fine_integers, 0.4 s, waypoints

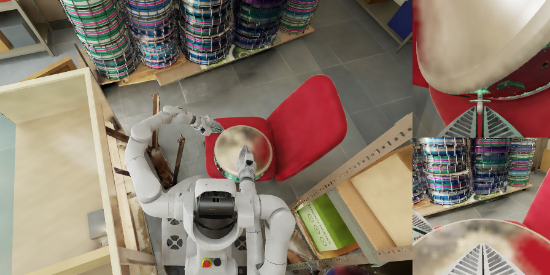R 393 -193 613, 91 -10 -40, -10 -99 1, 0. L 575 -75 498, 12 -75 -65, -44 54 -72, 6. Camera -187 45 1817, 47 -1 -88, 1 -100 2
39323,-19270,61344,25748,-1267,16870,0,57500,-7542,49789,7081,-26868,12813,577

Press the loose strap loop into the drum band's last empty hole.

39221,-19162,61055,25860,-1255,16756,0,56831,-7999,49862,6886,-26810,12827,0
